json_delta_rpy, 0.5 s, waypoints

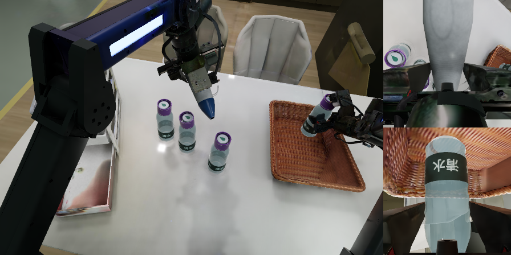R 514 -443 91, 78 28 -56, -29 95 6, 55. L 500 -20 261, 27 -23 -94, 28 -91 30, 54. Camera -2 -8 693, 60 -1 -80, 2 -100 3

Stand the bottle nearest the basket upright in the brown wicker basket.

{"right": {"position": {"x": 6.4, "y": -4.5, "z": 3.2}, "rotation": {"roll": -2.3, "pitch": -3.5, "yaw": -0.3}, "grip": 0.93}, "left": {"position": {"x": 2.5, "y": 0.5, "z": 1.1}, "rotation": {"roll": 0.0, "pitch": -0.7, "yaw": -0.2}, "grip": 0.16}}
